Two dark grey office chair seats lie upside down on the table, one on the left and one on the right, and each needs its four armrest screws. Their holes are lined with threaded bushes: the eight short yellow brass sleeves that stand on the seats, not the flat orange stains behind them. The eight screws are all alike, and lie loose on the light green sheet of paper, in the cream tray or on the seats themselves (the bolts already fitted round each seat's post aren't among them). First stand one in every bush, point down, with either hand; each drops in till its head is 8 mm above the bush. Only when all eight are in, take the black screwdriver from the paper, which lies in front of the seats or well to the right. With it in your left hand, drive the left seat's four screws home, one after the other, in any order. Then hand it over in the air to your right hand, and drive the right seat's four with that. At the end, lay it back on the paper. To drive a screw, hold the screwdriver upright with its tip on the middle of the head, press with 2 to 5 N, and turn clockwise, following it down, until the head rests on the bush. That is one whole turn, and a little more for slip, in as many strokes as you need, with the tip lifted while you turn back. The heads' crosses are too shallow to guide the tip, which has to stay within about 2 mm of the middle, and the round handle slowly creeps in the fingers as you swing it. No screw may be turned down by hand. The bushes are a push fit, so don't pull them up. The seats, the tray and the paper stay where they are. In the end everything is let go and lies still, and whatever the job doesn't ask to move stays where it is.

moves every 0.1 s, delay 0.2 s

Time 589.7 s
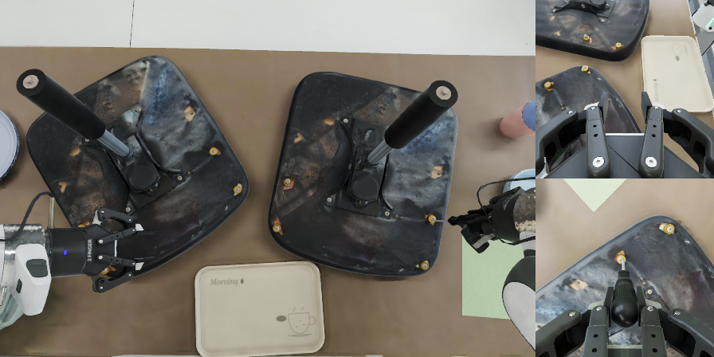C581 R600664250500600501427501432026e610579131 L451662239573568504505500400045e387582122

R503498506499468500490
R503498506499453500490
R503498507500447500490
R502498507500444500490
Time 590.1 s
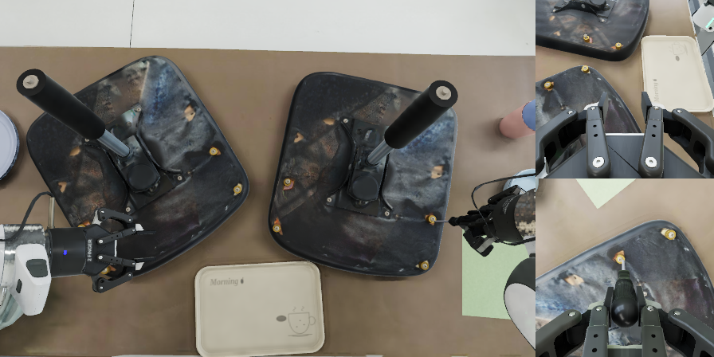C581 R600663250500600500440500420026e610579131 L451662239573568504505500400045e387582122

R502499507500444500490
R503499508500460499490
R504499508500476499490
R505499508500489499490
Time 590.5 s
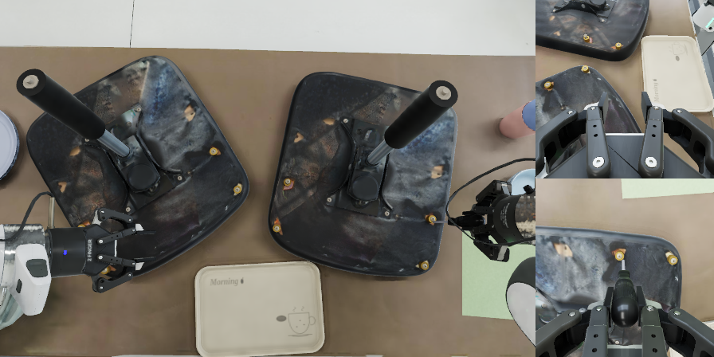C581 R600664250499600500490500401026e611579131 L451662239573568504505500400045e387582122

R506500509500494498490
R506500509500496498490
R506500509500496498490
R507501509500497499490
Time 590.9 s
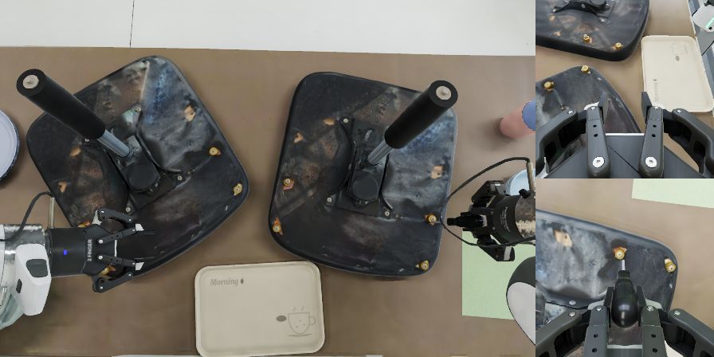C581 R599664250498600500502500400026e611579132 L451662239573568504505500400045e387582122

R507501509500497499490
R507501509500497499490
R506501509500497498490
R505502509500497498490
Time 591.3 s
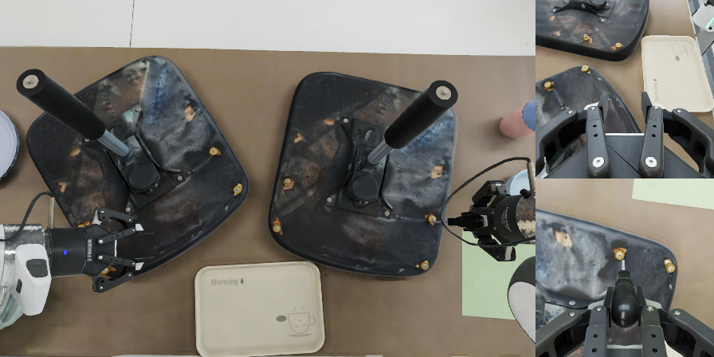C581 R600664250498600500503500400026e611579132 L451662239573568504505500400045e387582122

R504502509500497498490
R505502509500497498490
R505502509
R504502509
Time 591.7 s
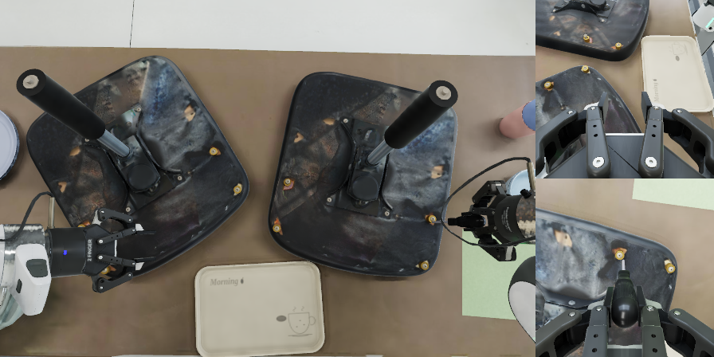C581 R600664250498600500504500400026e611580132 L451662239573568504505500400045e387582122

R503502508
R501502506
R500502504
hold
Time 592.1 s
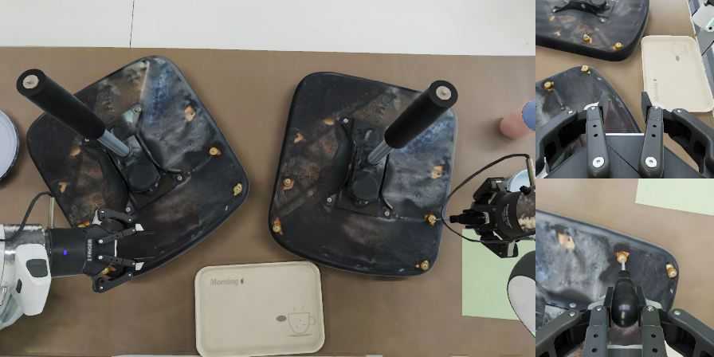C581 R601664251500600500505500400026e611580133 L451662239573568504505500400045e387582122

hold
R500500499
hold
R500501498
